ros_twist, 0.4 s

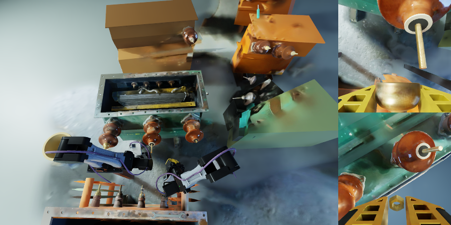R 29 -58 792, 76 35 -55, -2 86 51, 14. L 56 99 771, 41 -23 -88, 21 -92 34, 37. Camera -145 -42 1767, 45 0 -89, 1 -100 1

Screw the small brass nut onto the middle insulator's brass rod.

right_twist: {linear: {x: 0.026, y: 0.015, z: -0.004}, angular: {x: 0.01, y: -0.10, z: 0.05}}
right_gripper: {position: 0.000}
left_twist: {linear: {x: 0.011, y: -0.020, z: -0.012}, angular: {x: -0.01, y: 0.01, z: 0.00}}
left_gripper: {position: 0.026}
